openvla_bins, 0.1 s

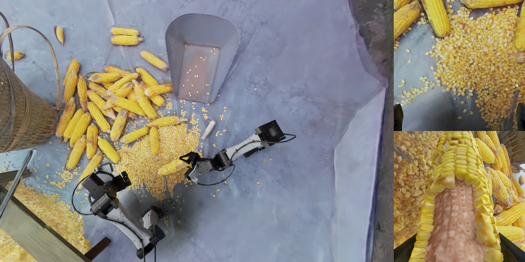R -66 163 1174, -87 -1 49, -37 -64 -67, 61. L -372 221 1017, -15 -16 97, 92 -38 8, 98. Camera 1320, 0 -22 -98

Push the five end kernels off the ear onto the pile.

135 130 129 115 130 122 51 128 128 128 128 128 128 255
